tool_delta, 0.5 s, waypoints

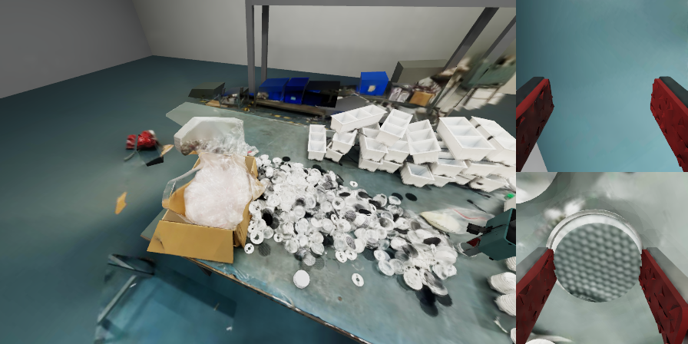R 700 570 204, 0 100 0, 79 0 62, 40. L -725 311 111, -73 68 6, 67 70 25, 46. Base. Camera 600, 0 72 70, 100 0 0

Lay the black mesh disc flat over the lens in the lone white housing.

R500499499500500500515 L500500500500500500498 B500500500
